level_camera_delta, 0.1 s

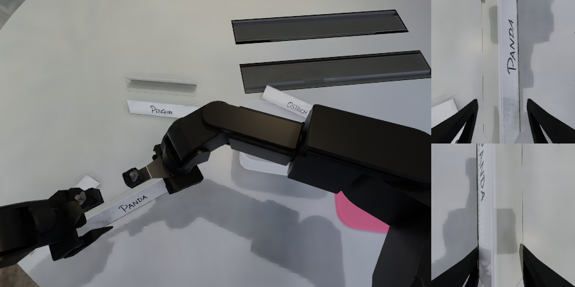R -96 508 119, -34 92 -20, -49 1 87, 43. L -228 491 42, 40 88 25, 48 3 -87, 59. Camera 562, 2 92 39, 100 -2 0

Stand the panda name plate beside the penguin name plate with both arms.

R501493500500500501457 L498509502497500500501
